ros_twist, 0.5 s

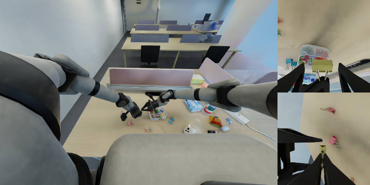R 431 27 130, -10 86 -50, 26 -46 -85, 4. L 409 60 120, 23 -40 -89, 87 49 0, 53. Base. Camera 63 60 690, 71 0 -71, 0 -100 0

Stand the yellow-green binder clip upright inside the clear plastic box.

right_twist: {linear: {x: 0.022, y: -0.037, z: 0.023}, angular: {x: -0.05, y: -0.05, z: 0.01}}
right_gripper: {position: 0.002}
left_twist: {linear: {x: -0.027, y: 0.046, z: 0.034}, angular: {x: -0.01, y: 0.05, z: 0.13}}
left_gripper: {position: 0.054}
cmd_vel: {linear: {x: 0.000, y: 0.000}, angular: {z: 0.000}}
